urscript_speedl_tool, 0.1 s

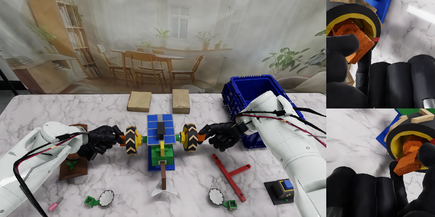R 139 603 416, -100 0 -4, -1 -100 4, 35, tips -20 -133 199, -8 -174 194, -30 -137 94, -13 -136 82, 2 -128 80. L -139 601 407, 99 11 -6, -7 84 55, 9, tips -24 158 180, -16 163 174, -29 139 86, -18 136 76, 1 130 70. Camera 715, 0 73 68, 100 0 0

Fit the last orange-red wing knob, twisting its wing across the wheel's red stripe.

speedl(in_tool([0.001, 0.002, 0.017, 0.00, 0.00, 0.00]), a=5) # right
rq_move(180) # right
set_thumb([0.000, 0.000, 0.000]) # right
set_index([0.000, 0.000, 0.000]) # right
set_middle([0.000, 0.000, 0.000]) # right
set_ring([0.000, 0.000, 0.000]) # right
set_little([0.000, 0.000, 0.000]) # right
speedl(in_tool([0.000, 0.000, 0.000, 0.11, 0.02, -0.66]), a=5) # left
rq_move(253) # left
set_thumb([0.000, 0.000, 0.000]) # left
set_index([0.000, 0.000, 0.000]) # left
set_middle([0.000, 0.000, 0.000]) # left
set_ring([0.000, 0.000, 0.000]) # left
set_little([0.000, 0.000, 0.000]) # left
